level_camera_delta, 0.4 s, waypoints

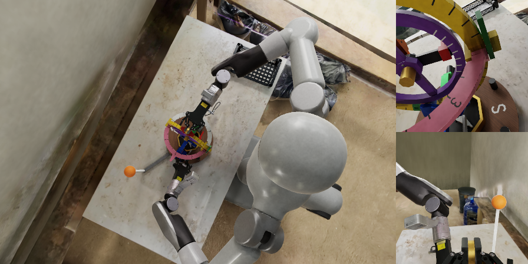R -43 1078 152, -56 -2 -83, -83 -1 56, 8. L -63 1316 41, 27 55 79, 76 38 -52, 13. Camera 1434, 0 99 13, 100 0 0

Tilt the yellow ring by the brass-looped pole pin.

R469505520484499477492 L500500500500500500487
